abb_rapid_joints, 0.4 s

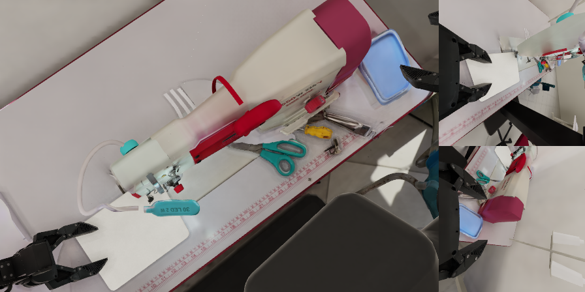R joints 51 -14 -60 -140 -24 36 57, 266 -437 216, 76 31 -57, 39 -92 1, 108. L joints -9 49 -19 -78 3 -23 -87, 318 257 42, -21 -70 -68, -96 28 0, 61. Camera 174 58 1093, 15 -11 -98, -59 -81 0
T_ROB_R: MoveAbsJ [50.6,-13.7,-60.1,-139.6,-24.0,36.4,57.0], vmax, fine, tool0;
T_ROB_R: g_MoveTo 108.0;
T_ROB_L: MoveAbsJ [-9.3,48.8,-19.4,-78.0,3.3,-22.6,-86.7], vmax, fine, tool0;
T_ROB_L: g_MoveTo 60.8;

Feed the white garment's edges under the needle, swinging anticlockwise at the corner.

T_ROB_L: MoveAbsJ [-11.1,47.4,-20.6,-76.2,1.6,-23.7,-87.1], vmax, fine, tool0;
T_ROB_L: g_MoveTo 60.5;
